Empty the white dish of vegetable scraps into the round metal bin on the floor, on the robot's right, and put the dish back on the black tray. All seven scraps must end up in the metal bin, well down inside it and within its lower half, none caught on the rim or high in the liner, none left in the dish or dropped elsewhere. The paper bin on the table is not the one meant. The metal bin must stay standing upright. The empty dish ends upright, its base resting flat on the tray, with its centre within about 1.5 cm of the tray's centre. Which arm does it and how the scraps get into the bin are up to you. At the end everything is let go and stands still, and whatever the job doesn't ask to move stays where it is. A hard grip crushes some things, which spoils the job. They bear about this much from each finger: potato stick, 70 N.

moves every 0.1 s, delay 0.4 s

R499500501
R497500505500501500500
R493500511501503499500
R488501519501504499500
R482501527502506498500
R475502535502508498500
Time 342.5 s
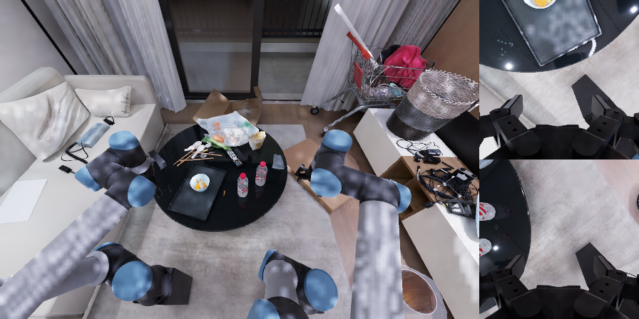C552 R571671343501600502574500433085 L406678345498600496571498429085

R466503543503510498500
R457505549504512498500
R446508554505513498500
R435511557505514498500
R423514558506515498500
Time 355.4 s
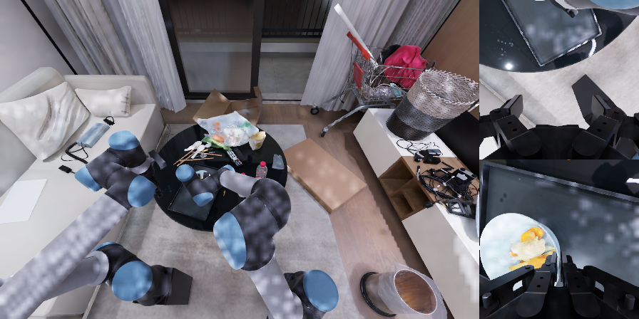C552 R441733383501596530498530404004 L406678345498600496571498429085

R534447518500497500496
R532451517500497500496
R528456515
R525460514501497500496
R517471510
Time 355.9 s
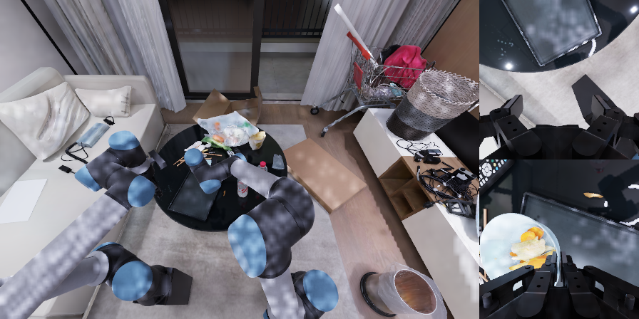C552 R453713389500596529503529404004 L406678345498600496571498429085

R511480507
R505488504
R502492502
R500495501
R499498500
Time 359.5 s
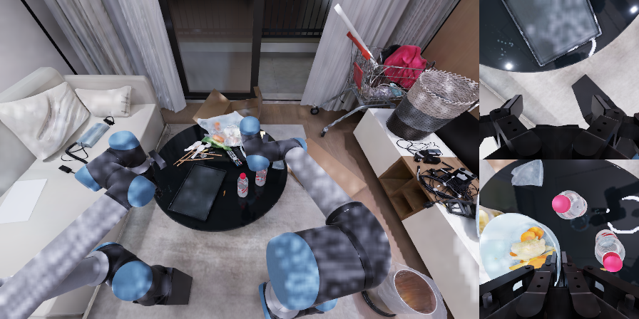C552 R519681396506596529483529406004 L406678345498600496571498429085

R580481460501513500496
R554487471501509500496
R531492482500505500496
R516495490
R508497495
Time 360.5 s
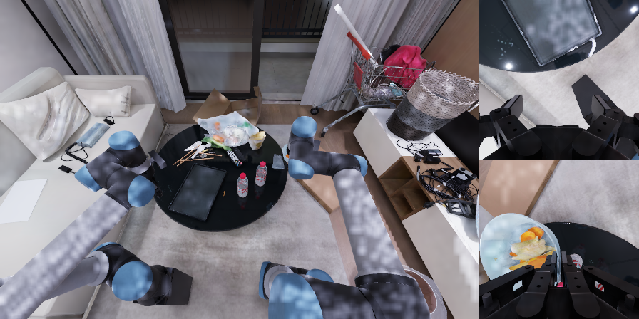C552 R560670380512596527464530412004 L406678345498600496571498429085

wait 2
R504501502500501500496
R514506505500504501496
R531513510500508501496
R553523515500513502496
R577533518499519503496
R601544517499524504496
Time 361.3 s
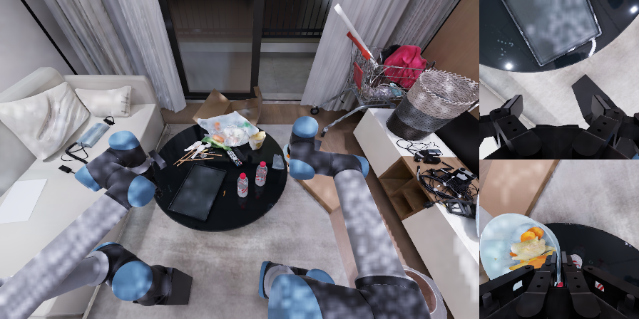C552 R562670379512596527463530412004 L406678345498600496571498429085

R623553512499529505496
R601544507499524504496
R615550498499527505496
R629556486500530505496
R605546486500525504496
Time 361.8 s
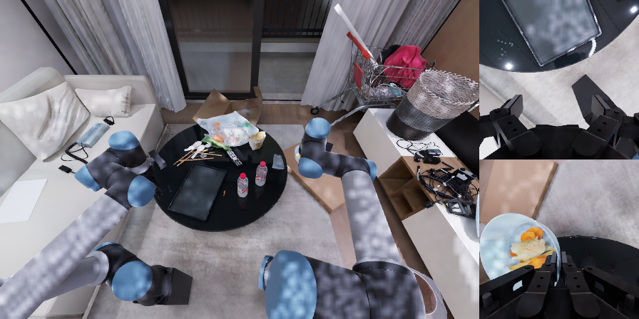C552 R582678383514596525448528419004 L406678345498600496571498429085

R623554472500529505496
R591541476500522504496
R610550460500527505496
R626559442501532505496
R604550448501526504496
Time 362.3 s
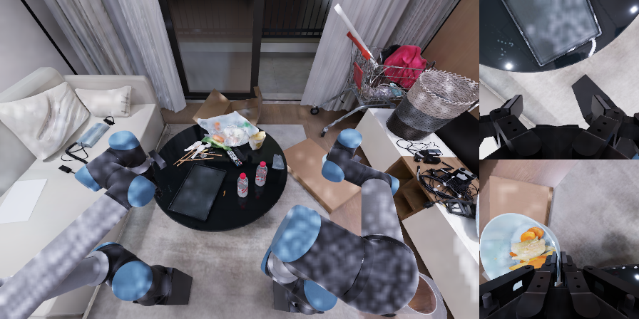C552 R620694379516597520425525439004 L406678345498600496571498429085

R616558429501531505496
R584544444501523504496
R594552424502528505496
R600559404503532505496
R580549418502527504496
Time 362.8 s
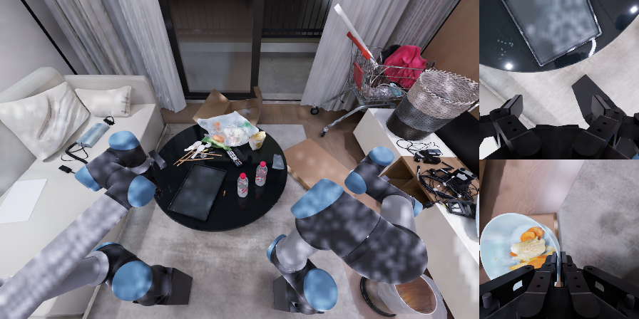C552 R649707366516597517411522461004 L406678345498600496571498429085

R582554400503530504496
R557540424502522503496
R559546408502526504496
R557550395503528504496
R544541414503523503496
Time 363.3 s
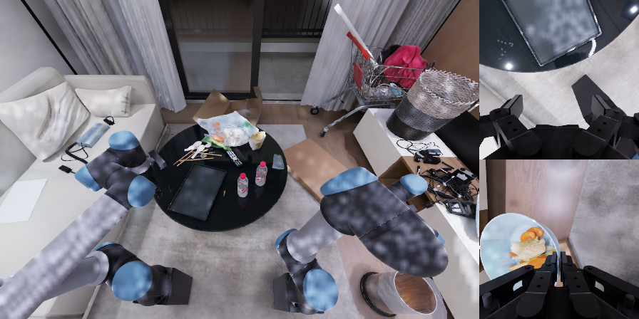C552 R678723338517598514402518491004 L406678345498600496571498429085

R542544404503525503496
R535543402503525503496
R530543399503526503496
R524540404503524503496
R516534417503521502496
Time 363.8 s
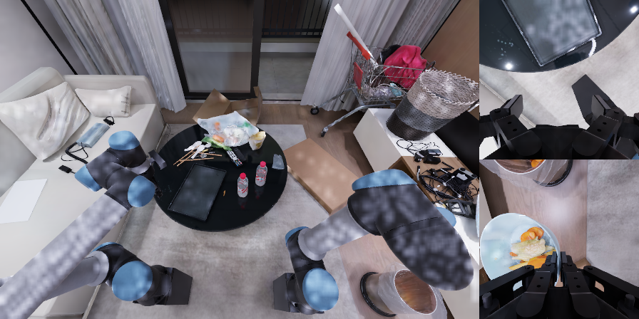C552 R692735313517598513402515515004 L406678345498600496571498429085

R510526438502515502496
R505518460502510501496
R502511477501506501496
R500507489501503501496
R500504495
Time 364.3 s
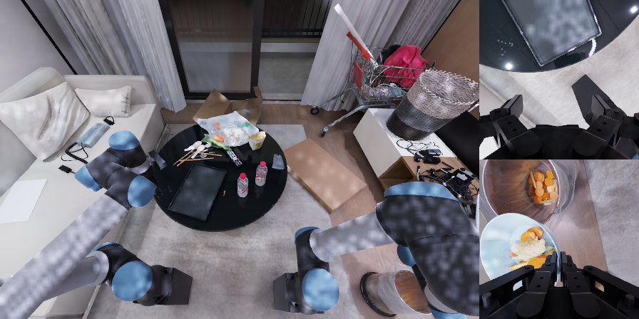C552 R699746285518598512408512538004 L406678345498600496571498429085

R499503498
R499503499
R499502500
R499502500
hold
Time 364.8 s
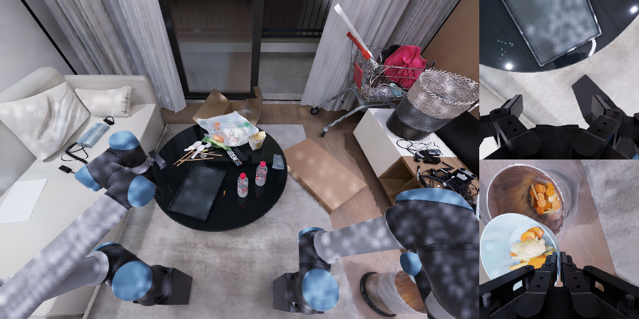C552 R699748280518598512410511542004 L406678345498600496571498429085

hold
hold
hold
hold
R500500495497498500496
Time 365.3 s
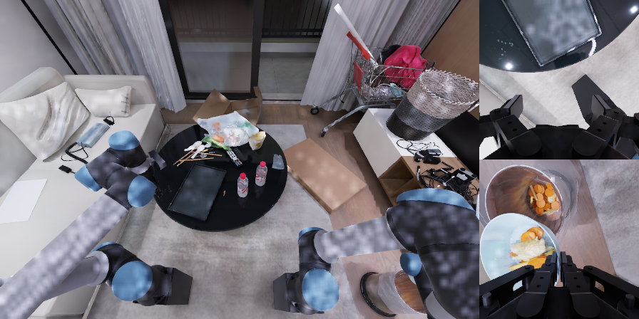C552 R699749280517598512410511543004 L406678345498600496571498429085

R500500490494495500496
R500501484490492501496
R500501480487489502496
R500501478485487503496
R500501477483486504496
R500501476482485504496
R501500477483486504496
R501500477483485505496
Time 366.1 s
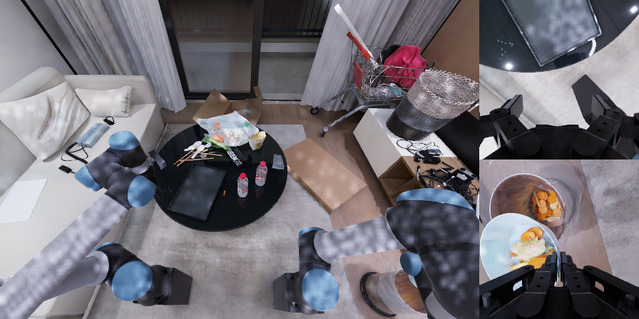C552 R699749275515599505407513536004 L406678345498600496571498429085

R501500476482485506496
R501499480484486506496
R501499479483485508496
R502499478483485509496
R502499482485487508496
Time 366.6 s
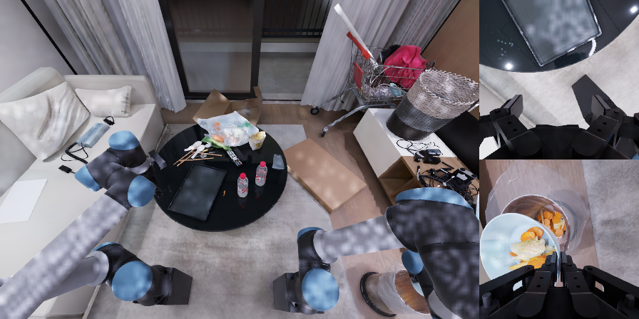C552 R698750268510599489403512520004 L406678345498600496571498429085

R502498480484486509496
R502498480482485511496
R502498484486488509496
R502498483484487511496
R502497482483487512496
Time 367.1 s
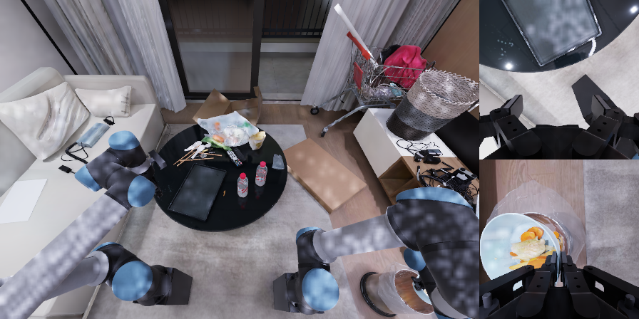C552 R698750262504596474400506504004 L406678345498600496571498429085

R503497481480486514496
R503497480478485516496
R504497482477486518496
R504497483477487519496
R505497487476488520496
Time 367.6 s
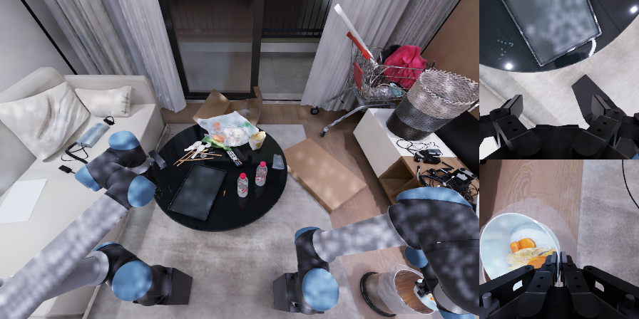C552 R698749255497590457401491490004 L406678345498600496571498429085

R505496489476489520496
R506497493475491520496
R507497497475492520496
R508497502474494519496
R509498507473496518496
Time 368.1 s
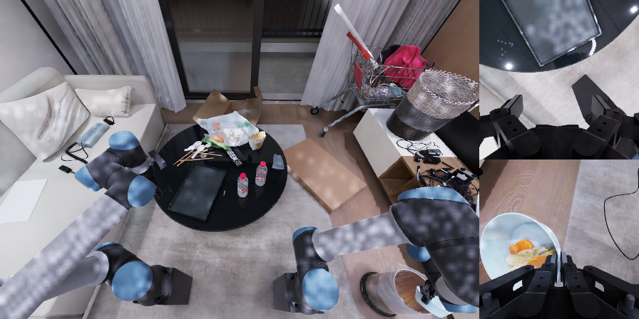C552 R698749251487577438406470482004 L406678345498600496571498429085

R510498512472497517496
R511499516471498516496
R512499519472498515496
R513499521472498514496
R511499518478498511496
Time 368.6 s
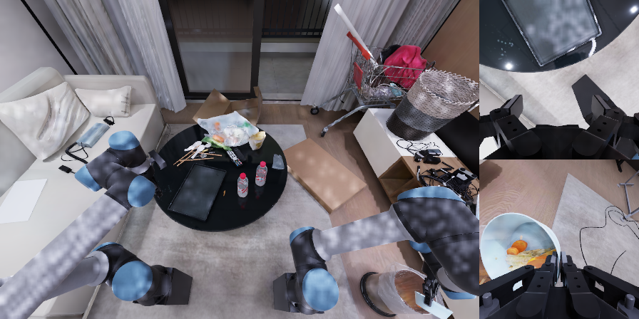C552 R700749250476552418417445489004 L406678345498600496571498429085

R511499518478498511496
R511499518479499511496
R510500516482499510496
R510499517482499510496
R510499517482499509496
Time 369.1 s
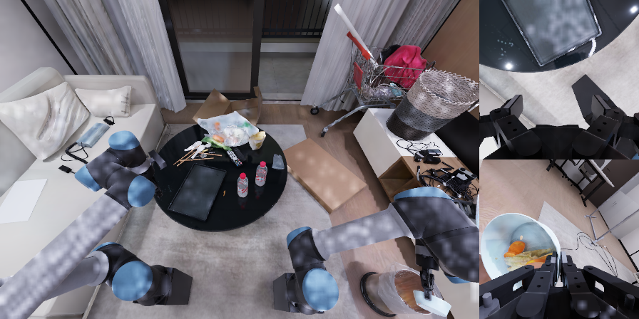C552 R703749255471527408426433503004 L406678345498600496571498429085

R510499517482499509496
R508499514486499507496
R507498513486499507496
R507498512487499506496
R506498512487499506496
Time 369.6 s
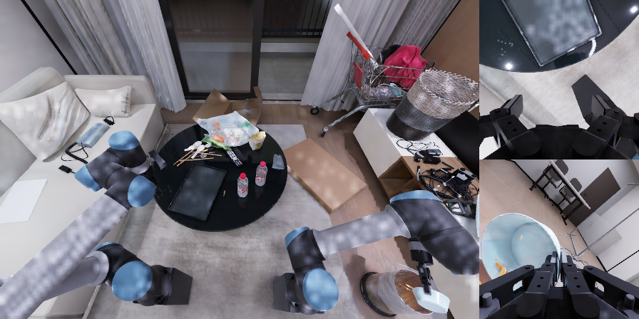C552 R706749259469506405434427517004 L406678345498600496571498429085

R506498512488500506496
R505498511489500506496
R505498510490500505496
R505498509491500505496
R504498509491499505496
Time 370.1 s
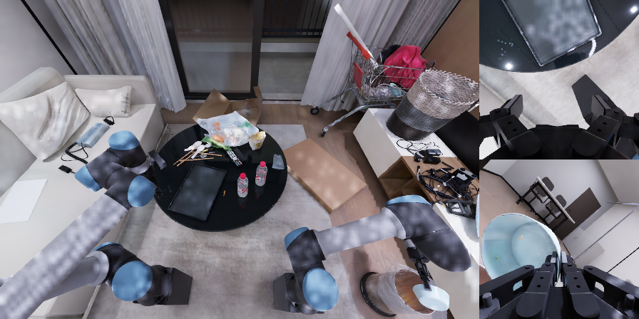C552 R708748263470491405439425527004 L406678345498600496571498429085

R504498509492499505496
R504498508492499504496
R503498508493500504496
R503499506495500503496
R502499506495500503496
